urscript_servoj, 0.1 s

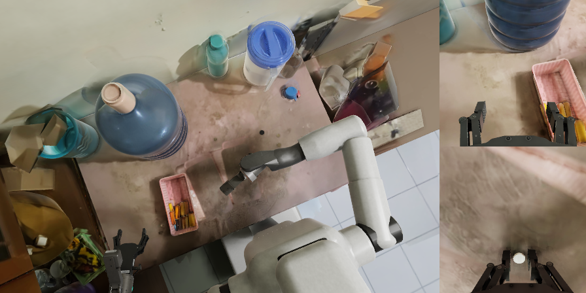R joints 76 19 -105 -104 14 64 53, 292 -15 12, 0 1 -100, 94 34 1, 21. L joints 75 32 -84 -127 -53 33 -52, 259 438 255, 76 -29 -59, -37 -93 -1, 72. Camera 302 96 1226, 10 -4 -99, -40 -92 -1
servoj([1.3339, 0.3236, -1.8251, -1.8107, 0.2520, 1.1180, 0.9313]) # right
rq_move(182) # right
servoj([1.3047, 0.5613, -1.4581, -2.2142, -0.9241, 0.5846, -0.9111]) # left
rq_move(0) # left

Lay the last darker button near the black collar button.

servoj([1.3646, 0.3274, -1.8135, -1.8286, 0.2626, 1.1281, 0.9550]) # right
